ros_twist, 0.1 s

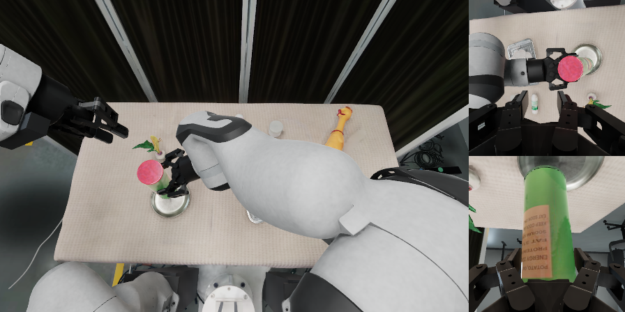R 332 226 165, -17 83 -54, -98 -21 -1, 66. L 343 255 439, 3 -46 -89, -9 88 -46, 38. Camera 117 -1 893, 39 1 -92, 5 -100 1

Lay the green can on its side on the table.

right_twist: {linear: {x: 0.003, y: 0.002, z: -0.003}, angular: {x: 0.00, y: 0.00, z: 0.00}}
right_gripper: {position: 0.026}
left_twist: {linear: {x: 0.000, y: 0.000, z: 0.000}, angular: {x: 0.00, y: 0.00, z: 0.00}}
left_gripper: {position: 0.038}
